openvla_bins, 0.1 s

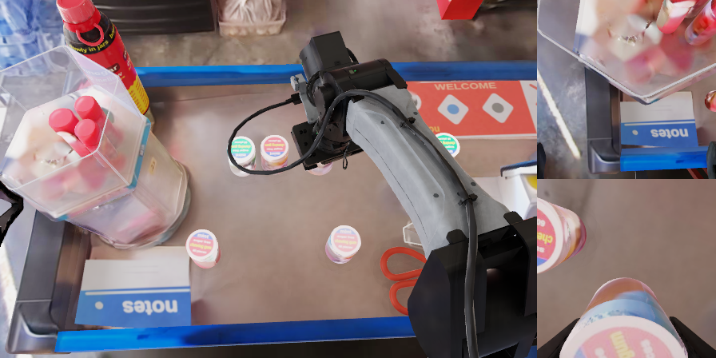R 89 -45 686, -5 22 97, 94 -32 12, 51. L -320 26 422, -1 -7 100, 100 1 1, 98. Camera 711, 0 -41 -91

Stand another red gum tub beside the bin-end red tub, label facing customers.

128 125 136 129 111 94 116 128 128 128 128 128 128 255
